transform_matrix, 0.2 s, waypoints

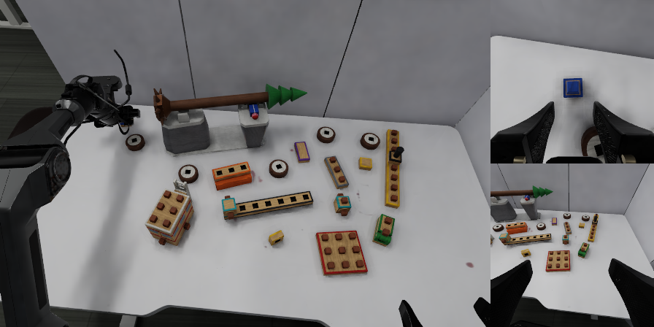R 118 -274 240, 90 13 -42, 13 -99 -2, 100. L 576 413 45, 46 10 -88, 20 -98 -1, 52. Camera 13 -10 697, 57 6 -82, 11 -99 0
right matrix: 0.423 0.130 0.897 0.118 0.040 -0.991 0.125 -0.274 0.905 -0.017 -0.424 0.240; gripper: 0.100
left matrix: 0.864 0.201 0.463 0.576 0.174 -0.980 0.101 0.413 0.473 -0.007 -0.881 0.045; gripper: 0.052

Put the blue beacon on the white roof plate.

right matrix: 0.423 0.130 0.897 0.118 0.040 -0.991 0.126 -0.274 0.905 -0.018 -0.424 0.240
left matrix: 0.848 0.205 0.490 0.586 0.177 -0.979 0.104 0.415 0.500 -0.001 -0.866 0.048; gripper: 0.051
